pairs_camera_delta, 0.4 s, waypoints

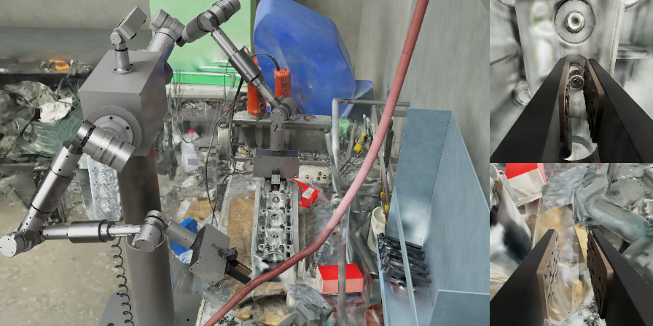R 1 308 1577, 78 55 30, -10 58 -81, 19. L 102 101 1951, 0 83 56, -100 -4 5, 9. Camera 1301, 0 -83 -56

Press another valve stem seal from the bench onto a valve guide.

R: position x=+0 y=+0 z=+0 grip=+1 | L: position x=+2 y=+2 z=+2 rotation rx=-0.2 ry=-0.1 rz=-0.2 grip=-3
